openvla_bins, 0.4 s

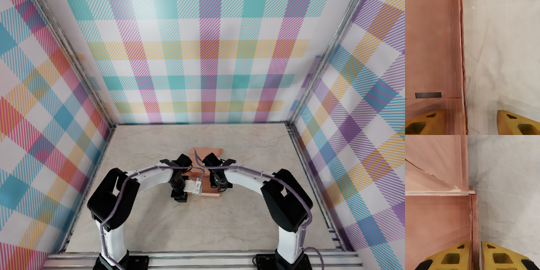R 86 237 877, 4 42 91, 100 4 -6, 6. L -82 286 864, 23 67 71, -10 74 -66, 39. Camera 860, -1 -64 -77

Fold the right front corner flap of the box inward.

128 128 128 128 128 128 0 121 117 117 125 135 115 110
